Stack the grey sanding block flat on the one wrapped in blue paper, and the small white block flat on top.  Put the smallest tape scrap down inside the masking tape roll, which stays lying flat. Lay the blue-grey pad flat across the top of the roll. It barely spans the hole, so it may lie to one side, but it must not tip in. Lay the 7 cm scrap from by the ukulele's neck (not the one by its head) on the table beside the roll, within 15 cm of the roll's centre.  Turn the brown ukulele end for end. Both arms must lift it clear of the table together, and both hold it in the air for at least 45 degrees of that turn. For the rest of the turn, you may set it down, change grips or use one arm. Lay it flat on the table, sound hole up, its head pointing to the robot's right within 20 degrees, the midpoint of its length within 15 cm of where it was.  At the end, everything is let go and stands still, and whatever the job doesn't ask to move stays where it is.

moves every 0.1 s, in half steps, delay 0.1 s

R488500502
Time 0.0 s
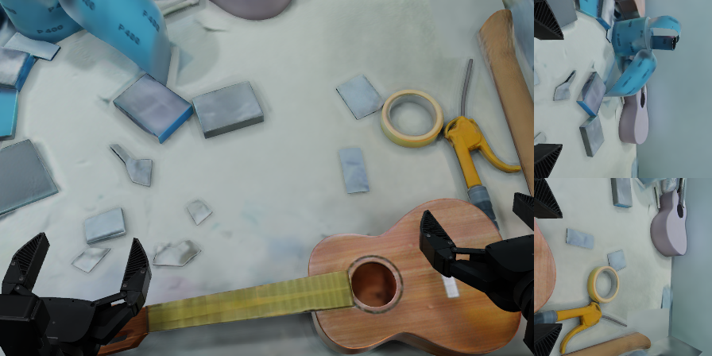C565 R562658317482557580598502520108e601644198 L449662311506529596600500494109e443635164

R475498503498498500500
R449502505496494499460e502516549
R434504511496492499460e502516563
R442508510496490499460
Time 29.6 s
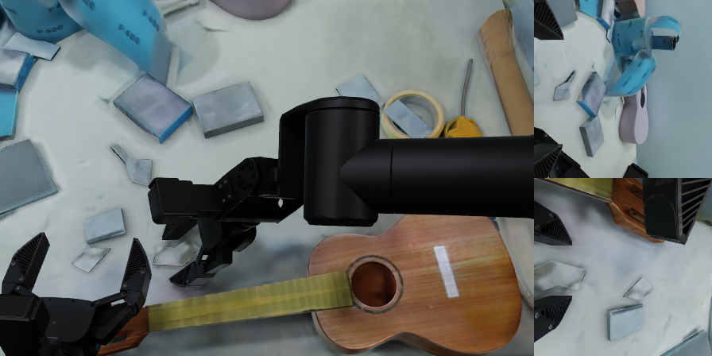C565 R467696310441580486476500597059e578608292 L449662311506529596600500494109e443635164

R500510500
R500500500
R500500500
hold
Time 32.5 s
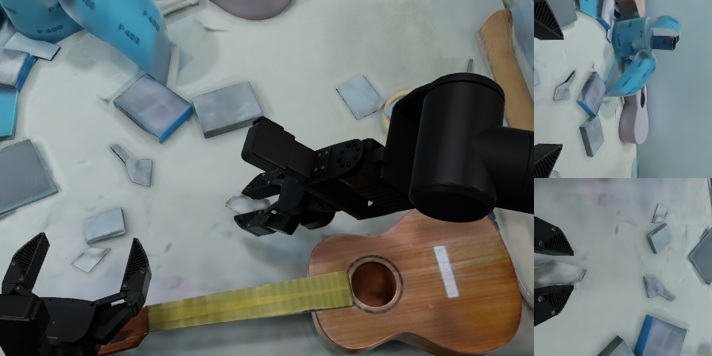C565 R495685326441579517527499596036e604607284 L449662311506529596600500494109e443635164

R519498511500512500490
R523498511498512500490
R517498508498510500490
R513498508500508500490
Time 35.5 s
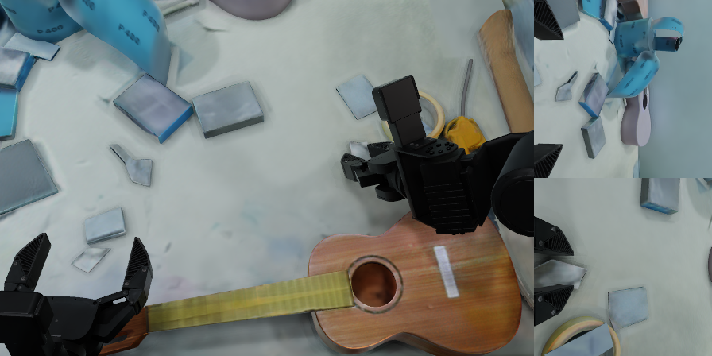C565 R539694350476579556592500540036e618616268 L450663311505531595600499495109e433634168

R500504502500500500518 L541498558484492500500
R498502500500500500517 L543488558490494499500
R498496500500500500508 L541494558488492498500
R498490500 L541508558482490500500
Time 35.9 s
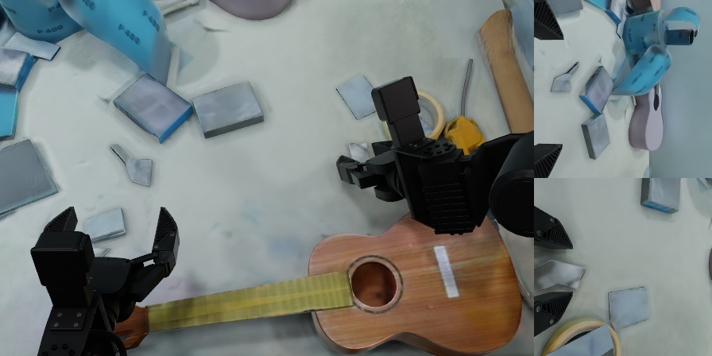C565 R539694350476579556592500540052e618616268 L457665320500542591600500500109e436645183

R498486500 L545504567482490500500e551554630
R502470498500498500500 L545506567482488498500e553540630
R503458490500496500500 L544510566482488498500
R503450492502494500500 L544514564482490498500
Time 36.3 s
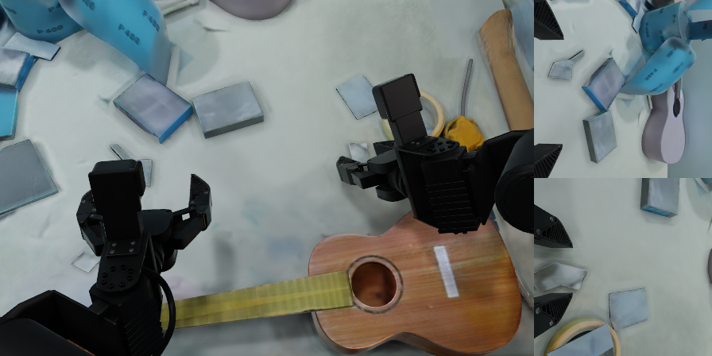C565 R539691348475580555591500541053e619614268 L464670332492555583600500509109e447655207

R505450478498488500518 L544514562480490495500
R509446467496482497518 L544516562478488495500
R511442465496480497514 L538518564480488497500
R511446461496478497505e526472483 L538520564480488495500
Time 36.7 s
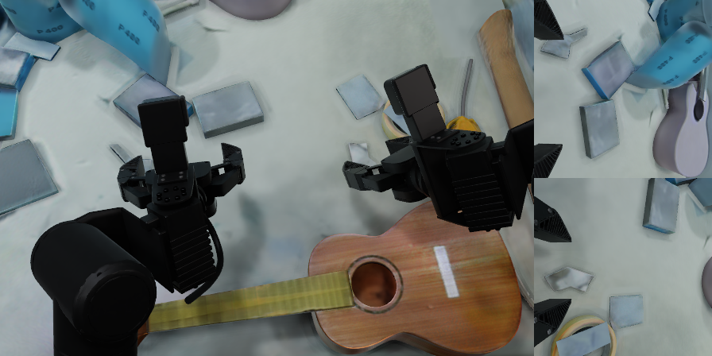C565 R540682342471582550587501549068e624608266 L473674343487568572598500518109e458655229

R512450457497478496500e524472483 L542522562478490495500
R512454453497478496500 L540520562478490495500
R510454453497476496500 L539518558480490495500
R511456461497478496500 L532516551484490496500
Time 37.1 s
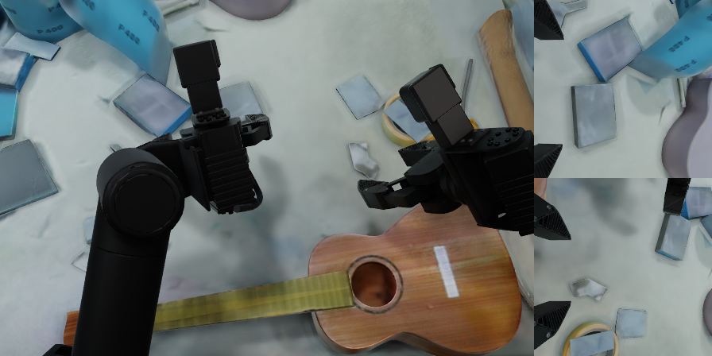C565 R542673332466584541578500563071e629602263 L481680354485579559597499526109e457649248

R510464467498482498500 L527512542488492498500
R507472475498486498500 L522508533490494499500
R506482485498492498500 L513504520494498499500
R502484488500490498500 L508500515496498499500
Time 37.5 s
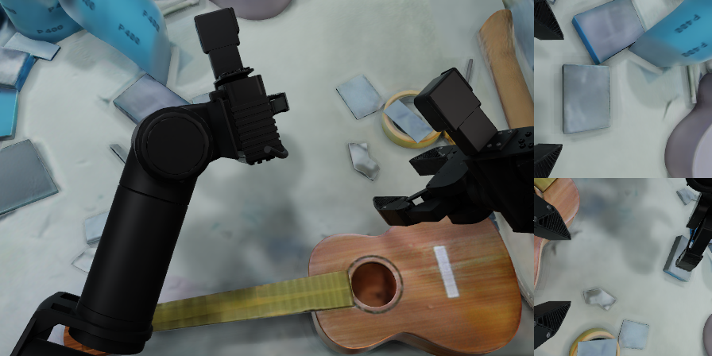C565 R544667325463586535570501572071e632597261 L486683361483584551595500531109e457642260

R504486484498488498500 L509502511e482480526
R504486486498490498500 L507500511496498499500e476480525
R503486492500492498500 L497502510
R503488492500492498500 L499498510
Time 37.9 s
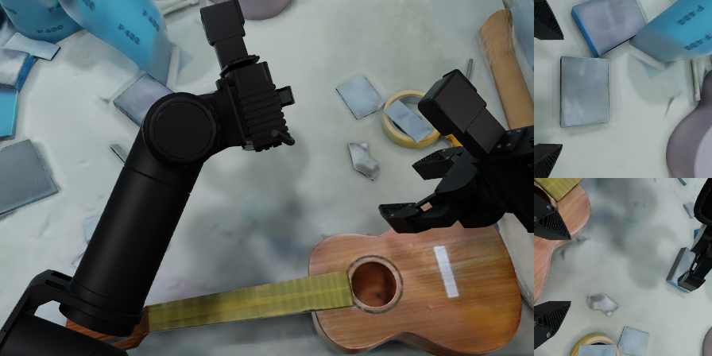C565 R545664322462587531564501577071e633595261 L488684363484586549595500532109e455639264

R503490492500492498500 L501500506498498500500
R503490494500492498500 L503500506e481482518
R501490492498492498500 L505500509e475478521
R501492496 L493498509
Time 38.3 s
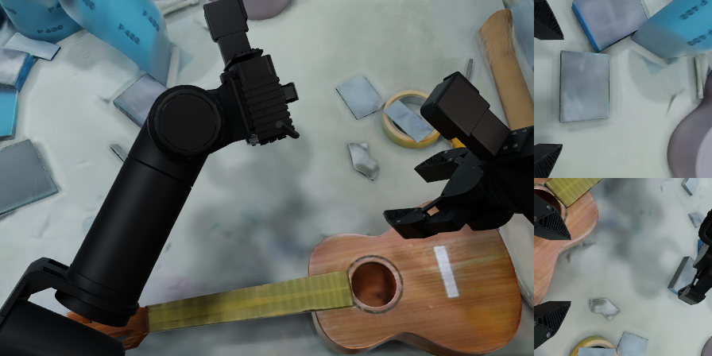C565 R545663320462588528560500580071e633594261 L489685364484587547594499533109e454637266

R498496502 L497498504
hold
hold
hold
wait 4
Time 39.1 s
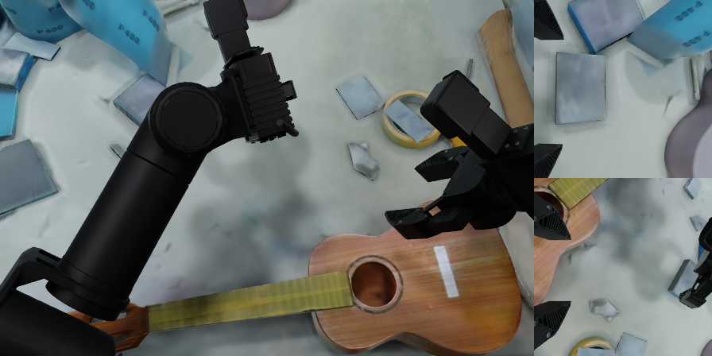C565 R545662320462588527559500581071e633593261 L489684365483586548594500533109e452635268

R500500498500492498500 L495510505498498500500
R501498496500486498500 L490520511
R499496496498474498500 L490530517
R501496496497464496500 L489536519500498500500e486484514
R501496496497464492500 L490534515e484482514
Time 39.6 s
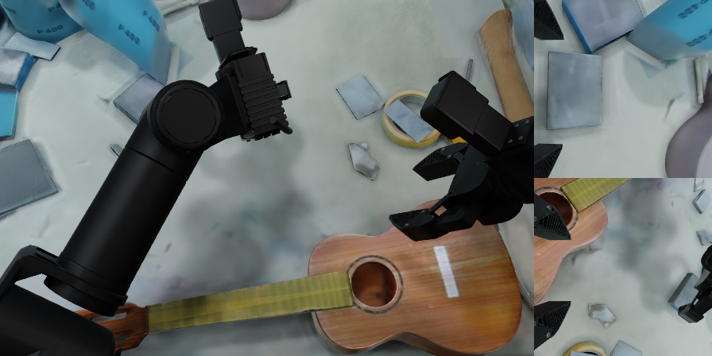C565 R546662319460589520546501589071e632592262 L487689367484587547594499534109e452634269

R499498494497464490500 L488528513
R497498496498462488500 L495528509
R497500496498464488500 L497528508
R495500495498464486500 L501520506
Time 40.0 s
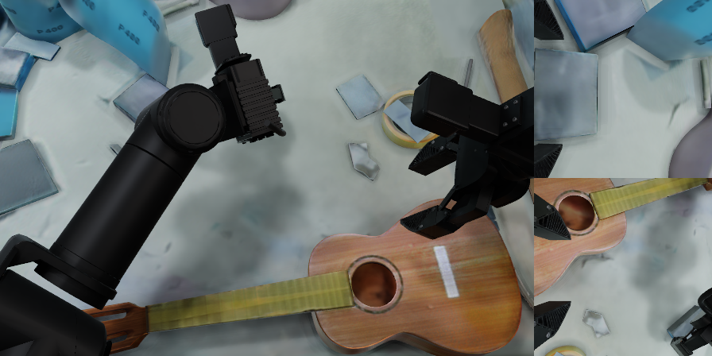C565 R546662319463593508522500598071e630590266 L485696370483587546594500535109e450632271

R499500496498464484500 L503514504e493488509
R498500498500466482500 L503506504502500500460e488486511
R500500500503466480500 L496500503502502502460
R498500500502464484500 L500480500500502502460
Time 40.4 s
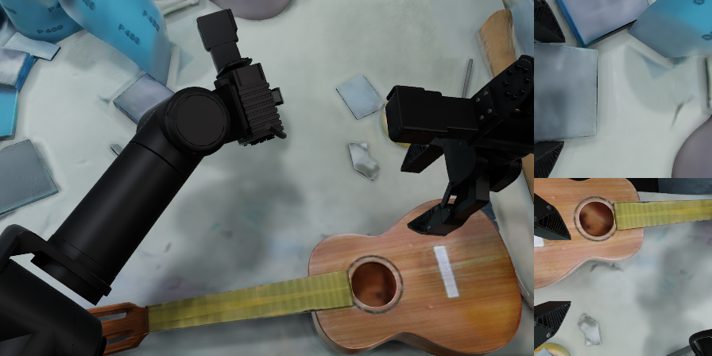C565 R546662318474597499496500600071e627586271 L485698371483587547594499535099e449630272

R500500500502464486500 L500464498500500502460
R504502501502468488500 L492442499502504498460
R500502498501468492500 L478432497500508498460
R502502500501476496500 L474446499500506500490e455480506
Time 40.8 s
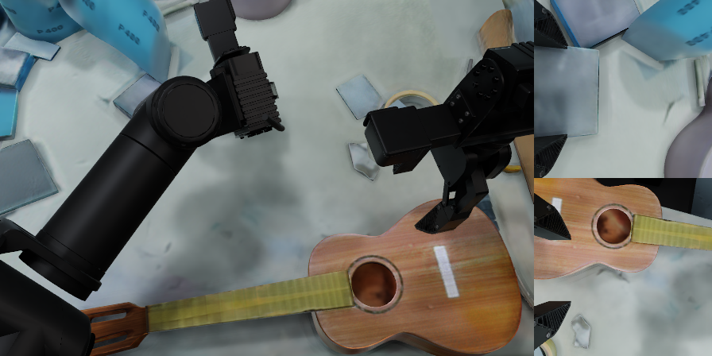C565 R546662318484599496471500596071e624582274 L484690370483587546594500533093e446629273

R502502500503476494500 L464460495502516500490e438480498
R502500500503472494500 L443472486502526502490
R500500498503478496500 L447482489502520502490
R502502500503478496500 L451488489502520500490
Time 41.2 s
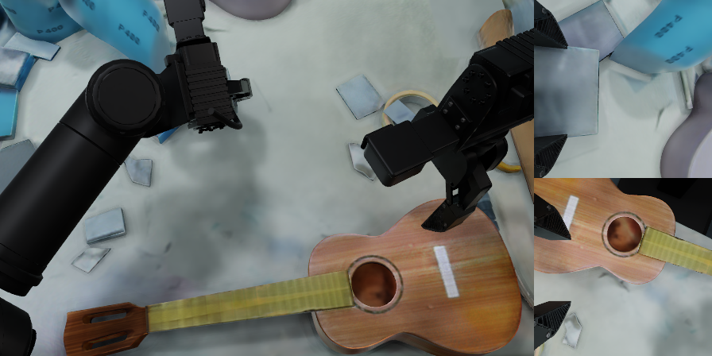C565 R546662318488599495454499589071e624581275 L475683368489587548598500522093e433625271

R500502498503472494500 L450494483500528498490
R502502500503476496500 L443496486500520502490
R500500500503480496500e500506500 L457498490502516502490
R502500500503482496500 L471504492502518500490
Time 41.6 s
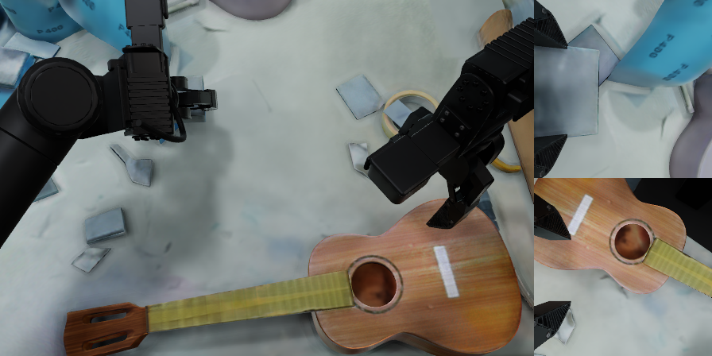C565 R546662318492600495440499580071e623580275 L465683365497587549600500507093e422622268

R498502498500484498500 L463508491500516502490
R500502498500486498500 L473506492500514500490
R500502498500490498500 L478502495502510500490
R500502498500494500500 L486502496500506502490
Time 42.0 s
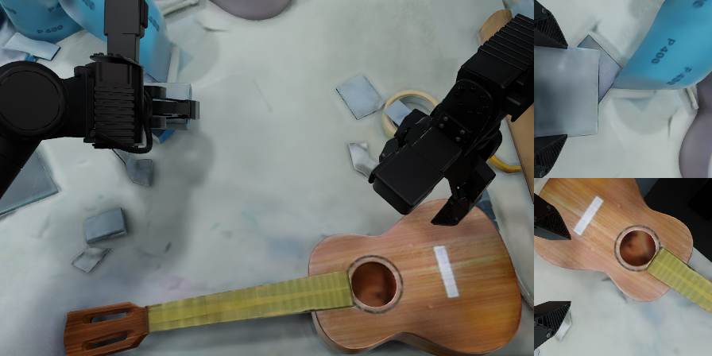C565 R546662318494600495431499573071e623581275 L459684364502587550600499497093e417620266

R500500500500490500500 L493506495500506502490
R502500500502486498500 L494508497500506500490
R502500500502486498500 L490510497500506500490
R500502498500486500500 L491510495500508502490
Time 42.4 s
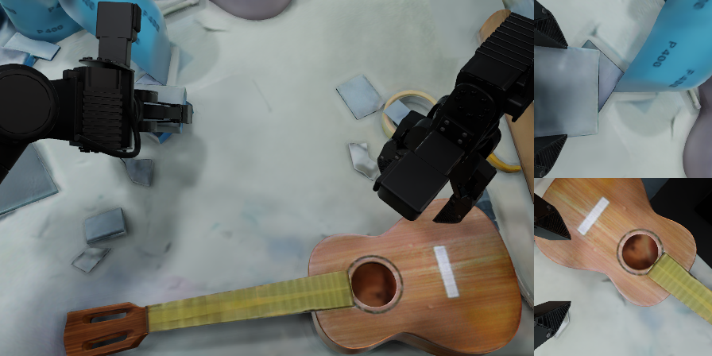C565 R546662318495600496426499567071e623581275 L457685363504587550600499493093e415619265

R500502500500486498500 L488510496500506502490
R502502500502490498500 L494506497
hold
hold
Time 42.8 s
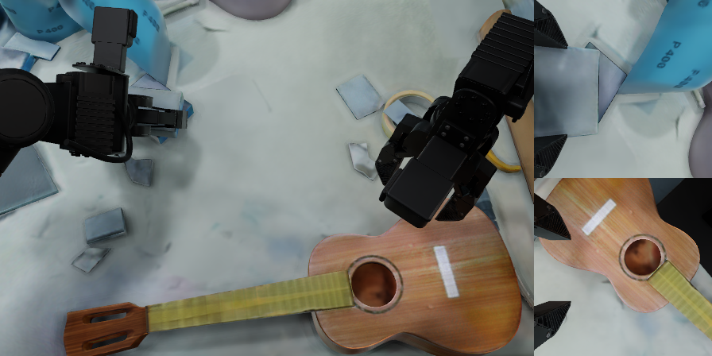C565 R546662318497600497421499561071e623580276 L456686363505587550599500490093e413619264

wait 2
R500500498500492500500 L499504506
R500500498500486500500 L498508512
R502500502500478500500 L499512522
R502500502500470498500 L502516531
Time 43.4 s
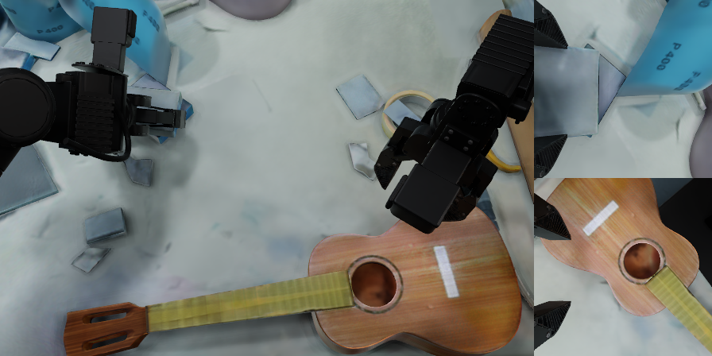C565 R546662318496600496416499554071e623580276 L455688364505587550599500489093e414618265

R501500504502466498500 L502516527
R502500502502466498500 L503516521
R502500502504466499500 L502512512
R499500504504466499500 L503508506
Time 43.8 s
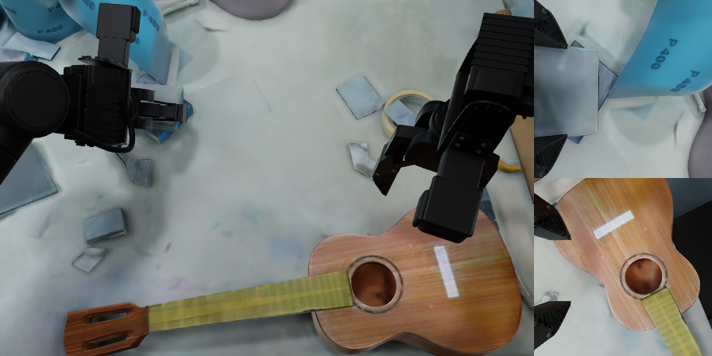C565 R547662318498600497405499532071e622580277 L455692368505587549599500489093e417618268

R499500504504466499500 L501502504500500500516
R499500504506466499500 L504502503500500500516
R500500502506474499500 L502492500500500500514
R500500502504482499500 L503486496500500500507
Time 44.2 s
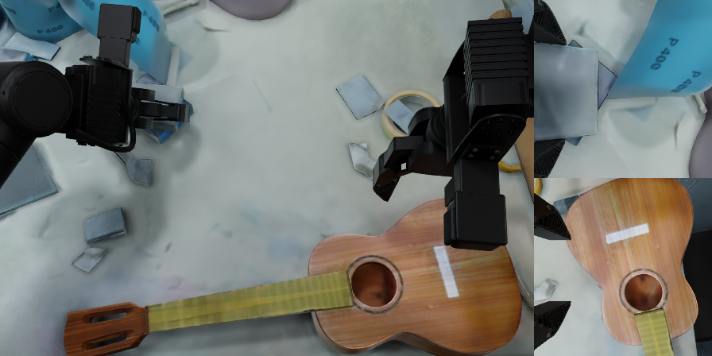C565 R547662318499600501400499508071e620579278 L455692369505587549599500489104e418618268

R500500502502492500500 L501468490
Re500510500 L498456486
Re500510500 L494452469502496498472
L492454455500494498472
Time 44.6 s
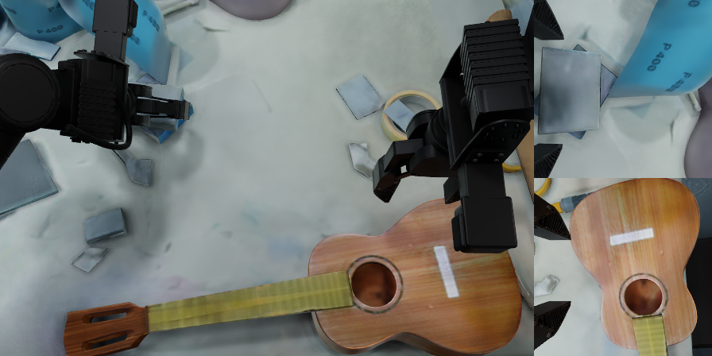C565 R546662318499600502400499503071e620580278 L455686366505587549600500490107e415617266

L486472440500490500476
L485484433500488500489
L486498436500488498500
L486502438500486498500e477528442
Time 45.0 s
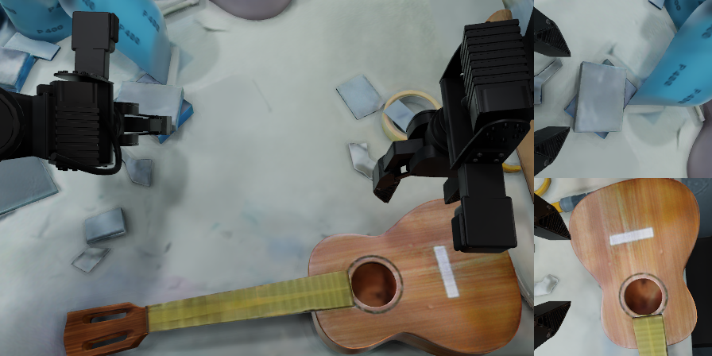C565 R546662318499600502400499503071e620580278 L452680354501587550600500498081e408620257

L485506431500484500500e478528439
L487510430500484498500
L485512429500484498500
L484514427498482500500
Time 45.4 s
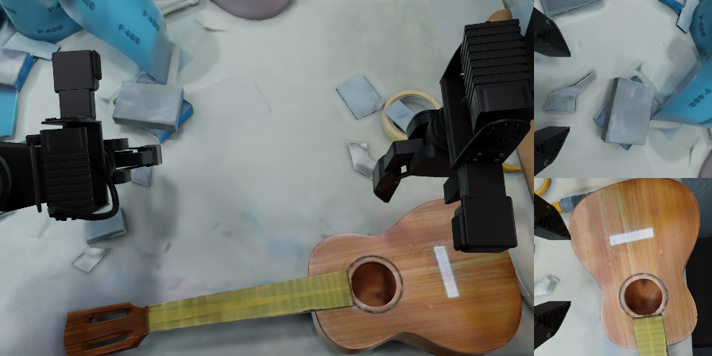C565 R546662318499600502400499503071e620580278 L448681341495586550600500509081e403623245

L485514429498484500500
L494508457498492498500
L493508465500492500500
L491504464500490500500
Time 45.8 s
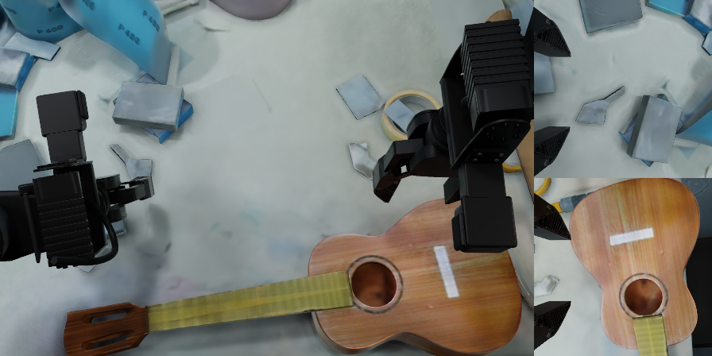C565 R546662318499600502400499503071e620580278 L446683330491587549598500519081e399624236

L491508460498492500500
L492506469500492500500
L493506475500494500500
L495504479e487486488
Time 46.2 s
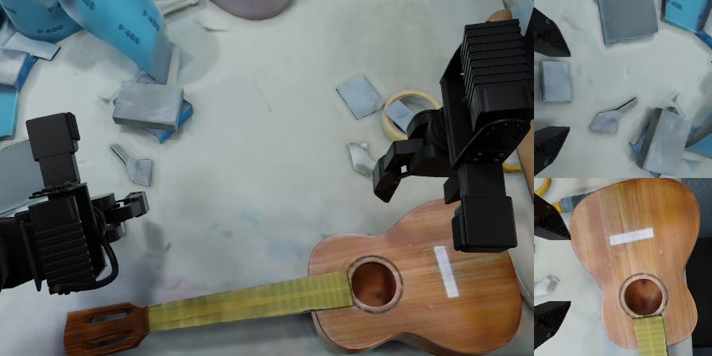C565 R546662318499600502400499503071e620580278 L444684323488587548597500524081e397623231

L494502487500496500500e489486492
L498502488
L500502486500496500500
L498502486
